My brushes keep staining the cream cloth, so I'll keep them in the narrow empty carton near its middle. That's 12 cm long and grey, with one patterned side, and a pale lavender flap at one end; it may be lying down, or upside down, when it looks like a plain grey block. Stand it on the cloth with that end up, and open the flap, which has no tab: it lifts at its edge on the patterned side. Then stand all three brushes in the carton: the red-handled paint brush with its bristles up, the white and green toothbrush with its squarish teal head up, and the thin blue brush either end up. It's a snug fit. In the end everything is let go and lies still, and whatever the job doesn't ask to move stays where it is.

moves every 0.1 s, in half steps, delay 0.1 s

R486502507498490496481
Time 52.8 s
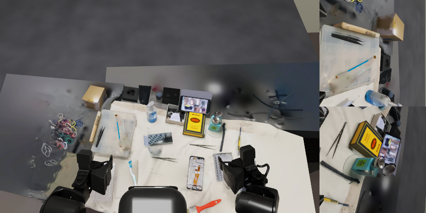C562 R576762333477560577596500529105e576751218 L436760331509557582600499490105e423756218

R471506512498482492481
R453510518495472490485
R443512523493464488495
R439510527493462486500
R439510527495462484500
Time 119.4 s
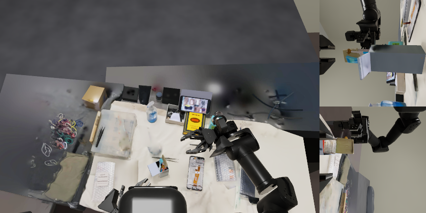C562 R525749334406499467467501594052e601730274 L490750299567494574426501567013e375723247

hold
hold
hold
hold
hold
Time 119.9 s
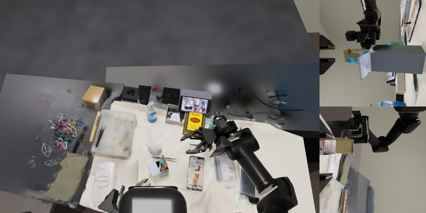C562 R525749334406499467467501594052e601730274 L490750299567494574426501567013e375723247

hold
hold
hold
hold
hold
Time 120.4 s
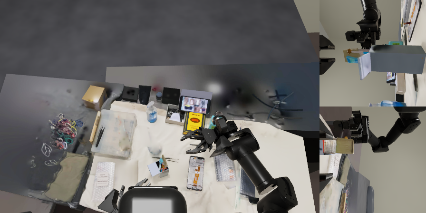C562 R525749334406499467467501594052e601730274 L490750299567494574426501567013e375723247

done
